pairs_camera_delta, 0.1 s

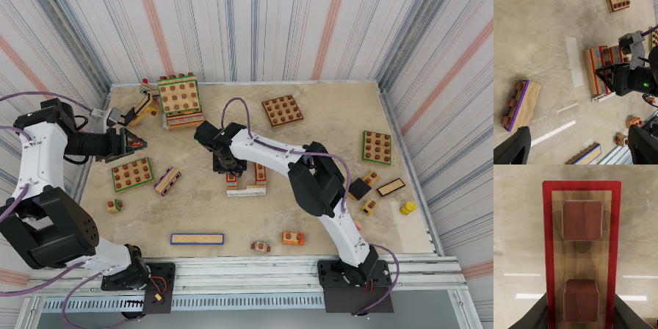R -50 11 912, 1 25 97, 100 -4 0, 31. L -302 -46 751, 66 3 75, 74 -20 -64, 69. Camera 845, -1 -49 -87

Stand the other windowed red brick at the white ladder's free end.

R: position x=-2 y=-1 z=-1 rotation rx=+0.0 ry=-0.1 rz=+0.1 grip=-31 | L: rotation rx=-0.1 ry=+0.1 rz=+0.0 grip=+1
